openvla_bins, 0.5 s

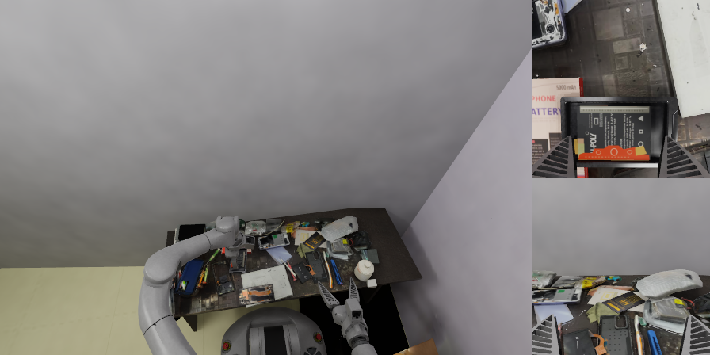R 275 419 1102, -10 -46 88, 99 -9 7, 119. L -143 386 1328, 0 61 79, 0 79 -61, 85. Camera 1289, 0 -68 -74

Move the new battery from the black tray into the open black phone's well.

128 128 128 128 128 128 252 129 131 134 128 128 128 183
